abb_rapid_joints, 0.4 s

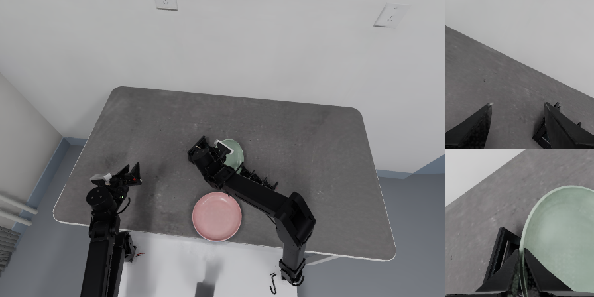R joints 53 104 77 -12 41 64, 388 19 174, 86 7 -51, -23 -84 -49, 3. L joints 16 20 16 -2 20 -27, 262 304 207, 98 -10 -16, -1 -88 48, 44. Camera -93 -43 978, 52 3 -85, 10 -99 2
T_ROB_R: MoveAbsJ [52.9,104.4,77.4,-12.0,41.0,63.5], vmax, fine, tool0;
T_ROB_R: g_MoveTo 3.0;
T_ROB_L: MoveAbsJ [15.6,20.3,15.6,-2.5,20.0,-27.4], vmax, fine, tool0;
T_ROB_L: g_MoveTo 44.0;

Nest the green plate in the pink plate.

T_ROB_R: MoveAbsJ [53.1,105.4,81.7,-15.4,41.6,63.8], vmax, fine, tool0;
T_ROB_R: g_MoveTo 0.0;
T_ROB_L: MoveAbsJ [15.9,20.2,15.4,-2.8,21.0,-26.9], vmax, fine, tool0;
T_ROB_L: g_MoveTo 44.7;
